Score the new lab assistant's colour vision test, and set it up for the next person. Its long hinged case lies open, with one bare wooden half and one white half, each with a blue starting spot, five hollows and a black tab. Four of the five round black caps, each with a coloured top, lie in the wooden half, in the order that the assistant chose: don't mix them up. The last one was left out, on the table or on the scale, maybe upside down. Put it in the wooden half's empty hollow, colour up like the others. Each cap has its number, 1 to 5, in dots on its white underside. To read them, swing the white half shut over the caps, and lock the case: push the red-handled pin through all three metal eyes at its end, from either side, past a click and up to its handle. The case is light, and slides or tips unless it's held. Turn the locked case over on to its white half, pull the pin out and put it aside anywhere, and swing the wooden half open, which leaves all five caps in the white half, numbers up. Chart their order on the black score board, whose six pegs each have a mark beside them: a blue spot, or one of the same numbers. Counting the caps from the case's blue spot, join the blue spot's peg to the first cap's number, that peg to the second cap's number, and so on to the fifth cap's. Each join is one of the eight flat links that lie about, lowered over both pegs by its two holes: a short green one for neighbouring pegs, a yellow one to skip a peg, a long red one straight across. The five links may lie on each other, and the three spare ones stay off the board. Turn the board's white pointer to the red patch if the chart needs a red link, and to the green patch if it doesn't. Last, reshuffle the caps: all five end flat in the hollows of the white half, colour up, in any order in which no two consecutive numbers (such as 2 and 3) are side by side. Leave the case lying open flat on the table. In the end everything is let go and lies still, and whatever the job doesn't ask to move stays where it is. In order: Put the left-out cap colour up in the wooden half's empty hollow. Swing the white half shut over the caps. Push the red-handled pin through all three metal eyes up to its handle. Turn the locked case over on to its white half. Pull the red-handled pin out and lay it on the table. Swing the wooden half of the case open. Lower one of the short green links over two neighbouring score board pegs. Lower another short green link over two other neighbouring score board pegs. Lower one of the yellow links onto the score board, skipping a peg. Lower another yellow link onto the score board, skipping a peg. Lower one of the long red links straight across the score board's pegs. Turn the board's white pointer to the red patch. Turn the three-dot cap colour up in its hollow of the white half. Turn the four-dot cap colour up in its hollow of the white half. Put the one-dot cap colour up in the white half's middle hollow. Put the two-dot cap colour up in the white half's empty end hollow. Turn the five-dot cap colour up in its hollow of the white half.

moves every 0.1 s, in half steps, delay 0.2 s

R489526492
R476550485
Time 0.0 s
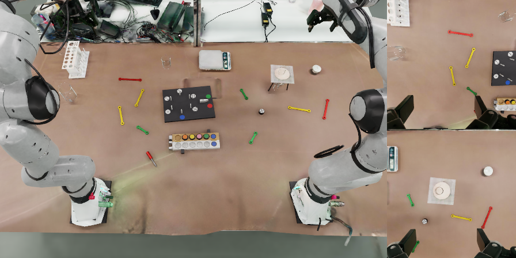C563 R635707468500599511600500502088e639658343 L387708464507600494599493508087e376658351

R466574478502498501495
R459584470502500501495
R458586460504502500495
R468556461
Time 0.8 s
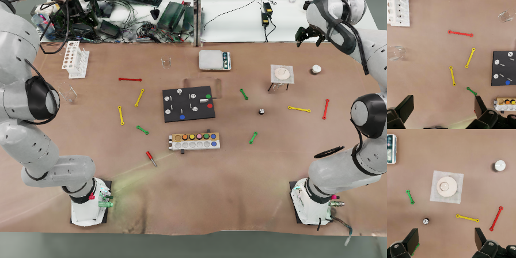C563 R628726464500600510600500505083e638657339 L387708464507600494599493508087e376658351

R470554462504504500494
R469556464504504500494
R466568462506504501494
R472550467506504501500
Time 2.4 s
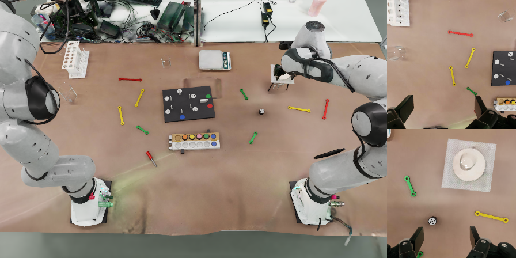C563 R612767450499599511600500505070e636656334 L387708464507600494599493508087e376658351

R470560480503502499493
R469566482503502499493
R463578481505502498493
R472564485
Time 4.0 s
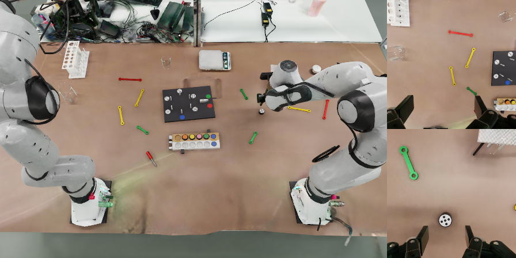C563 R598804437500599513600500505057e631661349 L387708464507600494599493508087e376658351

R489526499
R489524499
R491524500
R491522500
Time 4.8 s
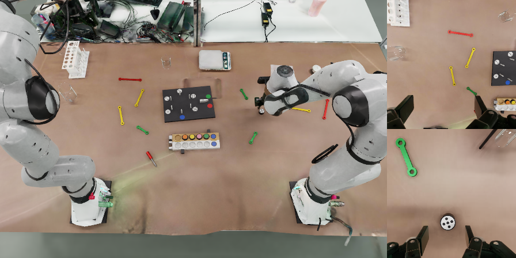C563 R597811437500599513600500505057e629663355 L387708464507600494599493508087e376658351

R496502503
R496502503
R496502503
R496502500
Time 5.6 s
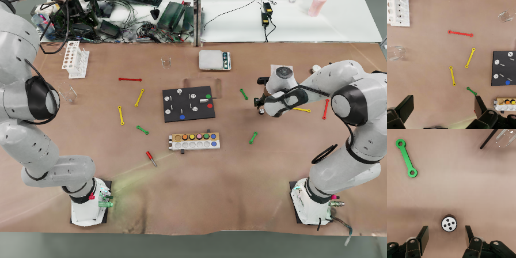C563 R596812437499599514600500504057e629663355 L387708464507600494599493508087e376658351

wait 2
R500512500 L514508491499506493500
R502526501 L530518482498512486500
R503538499 L551532468498522474500
R503544499 L563542456497528467500
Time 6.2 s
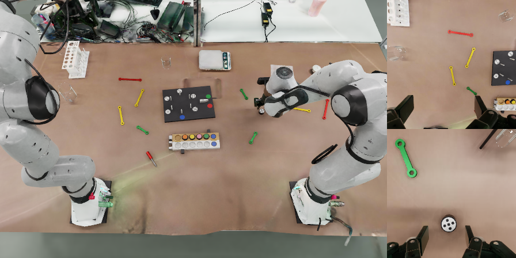C563 R596812437500599514600500504057e629663356 L387708464508599493599492507087e376658351

R500536500 L549534458499522472500
R499532502 L550534452498522470495
R498530504 L556534445499524468495
R499522506 L545524453499520472500
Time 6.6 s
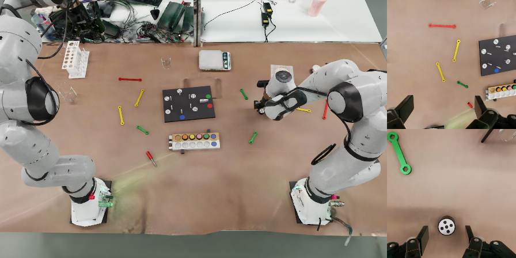C563 R597818436499599514600500504057e628665360 L395715461520597488598480496087e376658350

R498514508 L548530451500522470500
R497508510 L555532450500524466500
R497502510 L545526458501520471500
R496500512 L549530453500522470500
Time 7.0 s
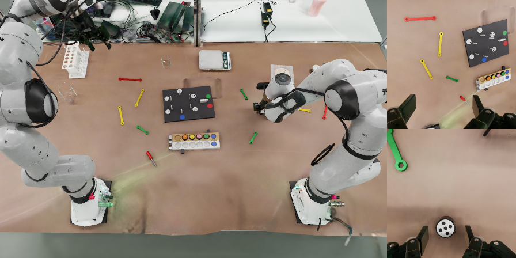C563 R597821436499599514600500504057e627667362 L403720455531593483593466485082e376657347

R496500512 L555532452500524466500
R496500512 L545524458501518471500
R497500510 L548528455500520470495
R498502508 L555530452499522468495
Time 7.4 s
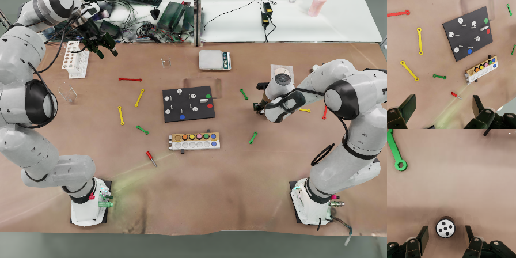C563 R597821436499599514600500504057e627667362 L411727449541588476585453475082e376657346

R500504504 L548522460500518470495
R499504502 L554528456498522470500
L563532454499524468500
L553524462499520472500
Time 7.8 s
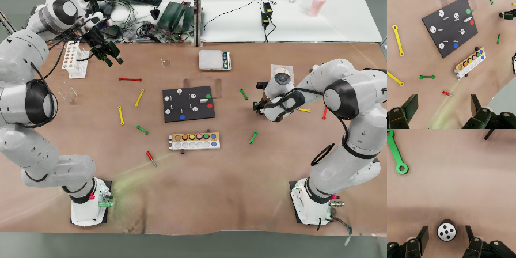C563 R597821437499599515600500504057e627667363 L417732444550581469575442468077e376657347

R501500498 L559530461496522469500
L564534459495526466500
L556528466495522470500
L560532463494524468494
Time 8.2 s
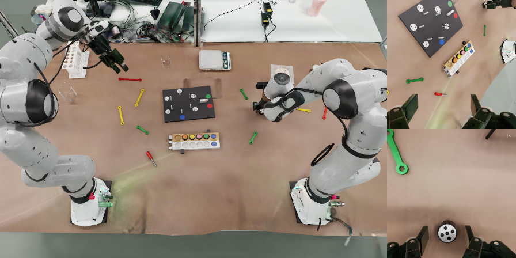C563 R596822437499599514600500504057e627668363 L424737438556574462562432461077e376657348

R501500498 L566534460495526466494
L553524467495522470495
R501500498498500499460 L560528463494522468500
R501500498498500499460 L564530459493524465500
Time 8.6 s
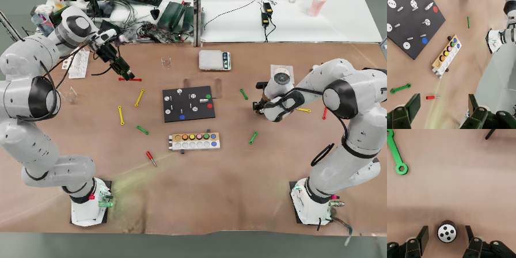C563 R596822437499599514600500504057e627668363 L432744433561565454547424455071e376659352

R501500498500500500460 L553522467495520470500
R500500500500500500460 L558528463494522468500
R500500500500500500471 L563532461493526465500
R500500500500500500471 L553522467495522470500
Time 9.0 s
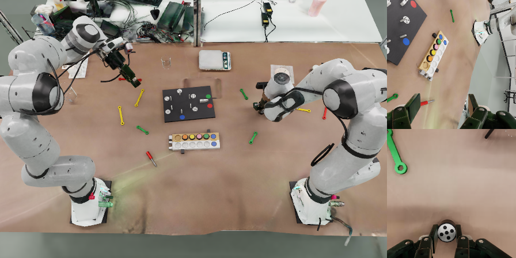C563 R597822437500599514600500504029e627668363 L439749427563555445531418453071e377661358

R500500500500500500471 L559528465494522468494
L564530464493524465494
L553520471493520469495
L559524470493522467500
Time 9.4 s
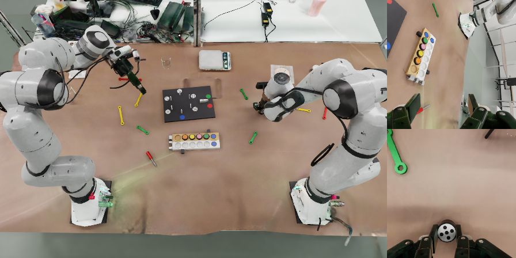C563 R597822437500599514600500504029e627668363 L446755421562546436514414452069e378664364

L563526470492526464500
L554518479493522469500
R500488500 L561522478493522467500
R500474500 L565526475493524465500
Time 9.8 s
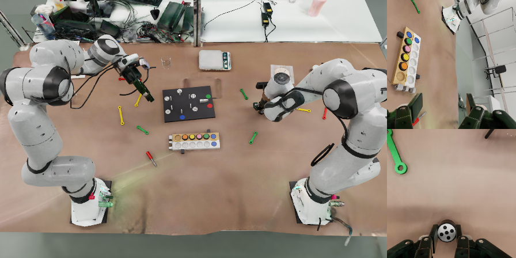C563 R597822437500599514600500504029e627668363 L453761415559535428496412453066e380669371

R500472500 L555518481493520469500
R499444497 L556522479493522469494
R497416494 L557522478492522469494
R497404492 L551520479493522469495
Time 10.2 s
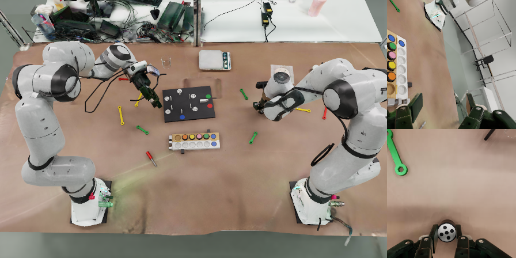C563 R597821438500599514600499504029e627667363 L461767410555526420479412457066e382676379

R479406475512494499490 L553526476493524469500
R463418458522486498490 L554530474494526468500
R455438443524484497490 L549530476495526470500
R443454427529484497490 L548534473495528470500
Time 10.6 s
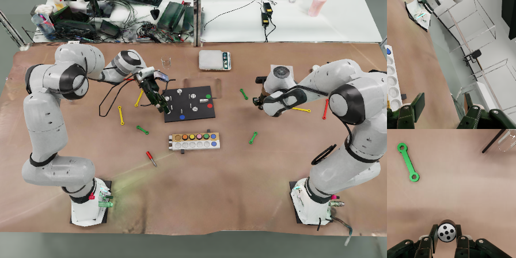C563 R594811439501599516600498505029e628664356 L469771405550516415463415462061e385684387

R437462426533484497490 L546538472496530469500
R443468432530486498490 L541536474497528471500
R442470434530486500490 L543536461498526474495
R438470436530484500490 L543532448497524476495
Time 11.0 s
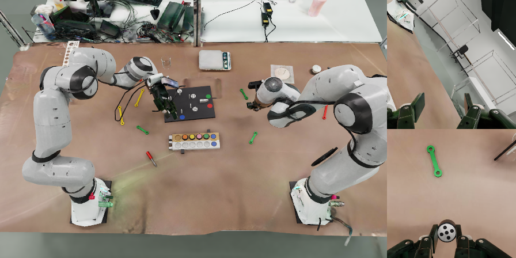C563 R584806432504595531599492513029e627661348 L477776400542507409447421470061e390694393

R441470440530484500490 L540528440499524477495
R438468436530484498490 L532518435499520484500
R437466435532484494490 L523510438501514489500
R443464441531486493490 L514504447504508493500
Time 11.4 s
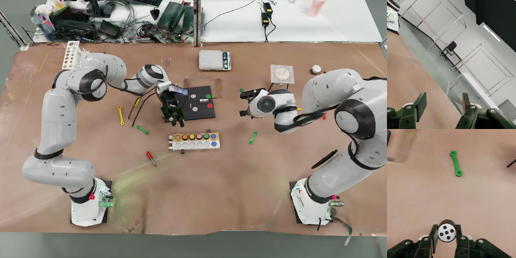C563 R574804424502589545597488519029e625660345 L484781392533500406436426477056e395702396

R439464439533484493490 L504502466505506496500
R439464439533482493490 L498500478505504498500
R448468444531484493490 L493500487
R447468441531484492490 L493500492
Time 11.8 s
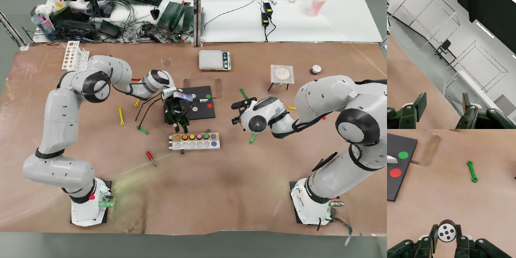C563 R563801417501581559595482524029e623659340 L488782385529498404433428481056e398704396

R446468440533484493490 L493500492
R451472443531484492490 L493500492
R446476440531482492490 L493500492
R444482439531482492490 L493498492
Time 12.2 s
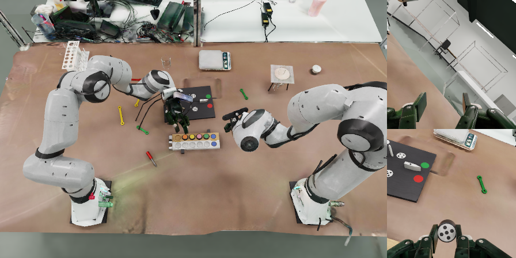C563 R552798409498570571592474528029e619659337 L488782385529498404433428481056e398704396

R449490446527484492490 L494496495
R444496444528484490490 L495496497
R436500446528484490490 L498498499
R436502451528486490490
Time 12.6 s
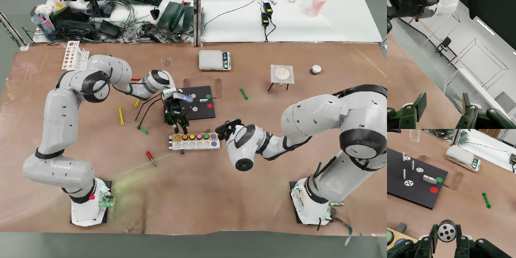C563 R543793401494557582589466530029e615660333 L487782384528501404433429480056e398703396

R430504448528484490490
R428506447528484490490
R435508452526486489490
R434506450526486489490
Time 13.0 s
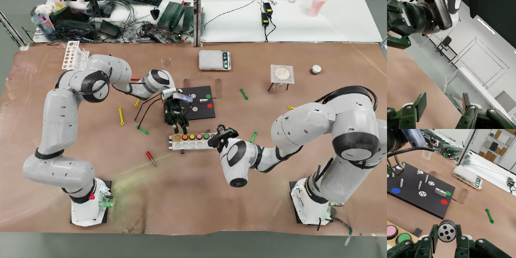C563 R533790394488542590585458531029e608662333 L487782383528501404433429480056e398702395

R430506448529484488490
R436506451526486489490
R435506448527486487490
R433504447528486485490
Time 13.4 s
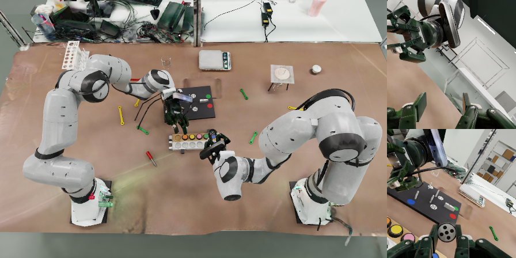C563 R522787387482528594581450531029e599667334 L487782384528501404433429479056e397702395

R437504452526488484490
R436504451530488482490
R431502451533486481490
R437502456531488480490
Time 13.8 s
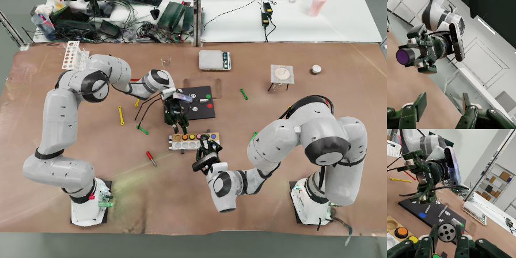C563 R511785379474514596578445529029e589674333 L487782384528501404433429479056e397702395

R436504462529490479490
R441504471528490481490
R444502478525492482490
R455502483523494482490
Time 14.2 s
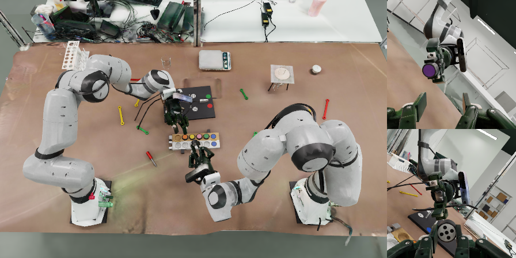C563 R500783371467500594574438526029e581681331 L486782384528501404433429480056e397702395

R467504499517498484490
R478504511512500486490
R486506522507502486490
R490506524506502488490
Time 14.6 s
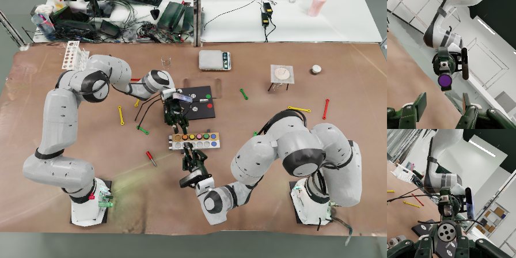C563 R493782369462492592571434523029e576686329 L487782383528501404433429480056e397702395

R493506521505502487490
R494510520503502486490
R494512520503502486490
R495514518500502487490
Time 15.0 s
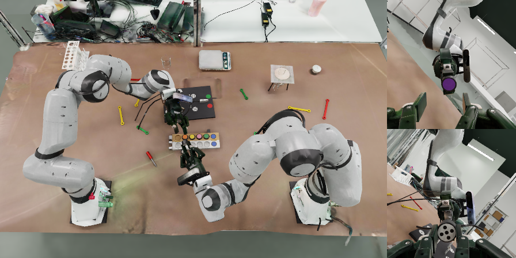C563 R490781371462489592571433522029e575687330 L487782384528501404433429480056e397702395

R497516514500504487490
R499518511500504487490
R500518509498504486490
R503518508498502486490
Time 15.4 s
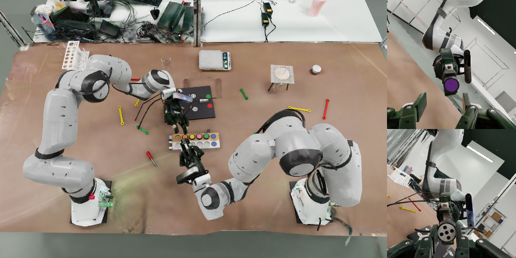C563 R489780373462488592571433521029e575687330 L487782384528501404433429480056e397702395

R503518508498502486490
R503516508499502488490
R503512506497502492490
R503508504
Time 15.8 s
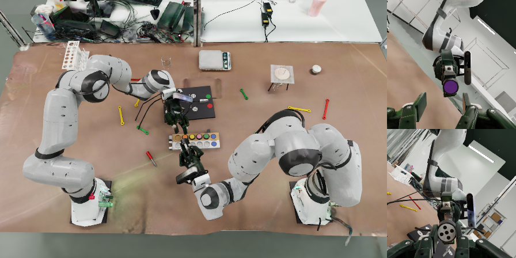C563 R489781373462489592569431520029e575688330 L487782384528501404432429480056e397702396

hold
hold
R500498496
hold
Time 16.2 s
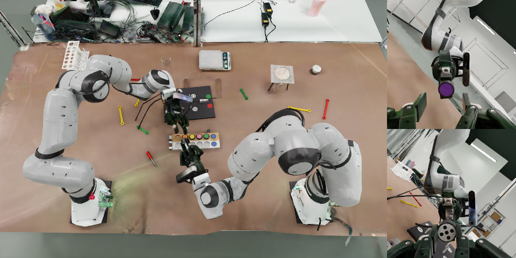C563 R489783374462491592567429520029e575688331 L487782384528501404432429480056e397702396

hold
hold
hold
hold
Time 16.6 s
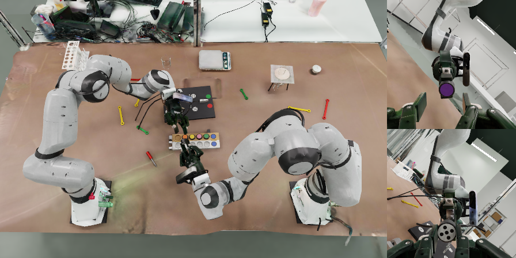C563 R489783374462491592567429521029e575688331 L487782384528501404432429480056e397702396

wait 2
L503500490
L506500480
L507500470
L509502462
L510504460
L509506462
L510504463
L510504464
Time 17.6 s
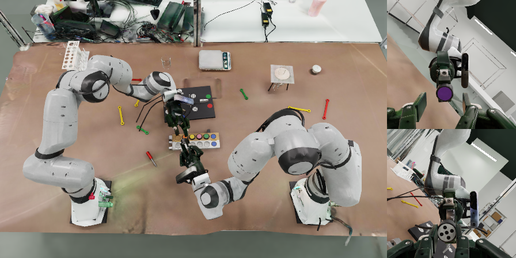C563 R489783374462491592567429521029e575688331 L488781380526499404432429482056e398702395

L509502471504494500500
L507500479504494500500
L504498484504494500500
L505498487504494500500
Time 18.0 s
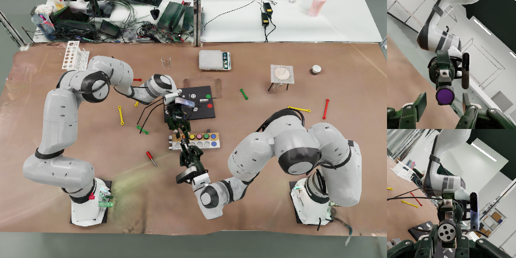C563 R489783374462491592567429521029e575688331 L489782377526498403432429483056e398702395

L505498487504494500500
L505498487504494500500
L503496486504496500500
L499498488
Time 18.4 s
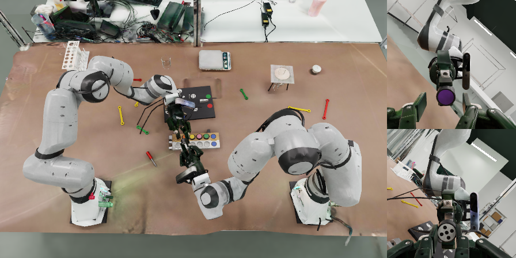C563 R489783374462491592567429521029e575688331 L489782376527498404432429482056e398701395

L497500492
L499502497
L501504498
L503504499
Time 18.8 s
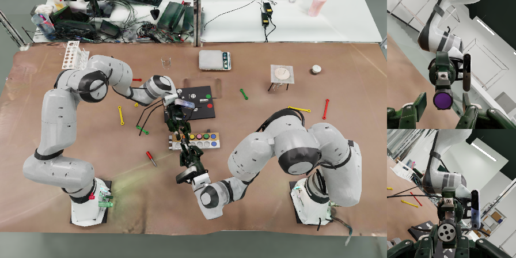C563 R489783374462491592567429521029e575688331 L489781375528500404432429480056e398698393

L504504500498500499460
L504502502498500499460
L504502502498500499460
L501502503498500499460
